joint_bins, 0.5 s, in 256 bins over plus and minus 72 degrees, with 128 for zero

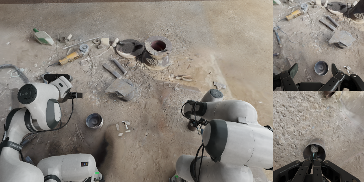R joints -16 -7 2 -162 4 153 31, 351 -389 91, -3 3 -100, -75 -66 0, 6. L joints 7 -64 4 -163 -3 129 10, 355 356 400, 51 -1 -86, -1 -100 1, 89. Camera -95 -26 1170, 53 4 -85, 4 -100 -2

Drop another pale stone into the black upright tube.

129 125 129 127 128 126 130 54 128 128 128 128 128 128 128 255
